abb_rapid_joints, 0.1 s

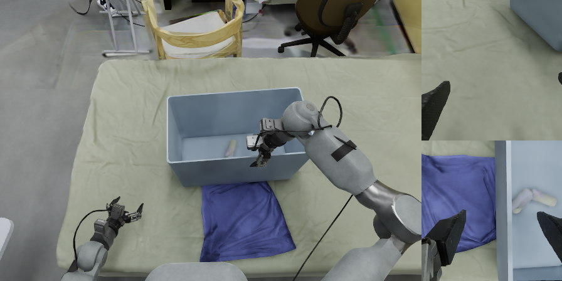R joints 22 39 -49 86 18 -30 -78, 523 -157 374, 6 35 -93, 100 5 8, 75. L joints 95 -48 -34 -107 -33 13 8, 427 329 156, 80 -21 -56, -27 -96 -2, 100. Camera 66 -30 1352, 47 2 -88, 0 -100 -2
T_ROB_R: MoveAbsJ [21.9,39.1,-49.4,86.5,17.8,-30.3,-78.5], vmax, fine, tool0;
T_ROB_R: g_MoveTo 74.7;
T_ROB_L: MoveAbsJ [95.1,-47.9,-34.3,-106.6,-33.2,12.7,8.0], vmax, fine, tool0;
T_ROB_L: g_MoveTo 100.4;

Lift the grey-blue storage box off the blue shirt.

T_ROB_R: MoveAbsJ [22.4,40.9,-50.1,84.2,17.2,-29.2,-79.4], vmax, fine, tool0;
T_ROB_R: g_MoveTo 73.9;
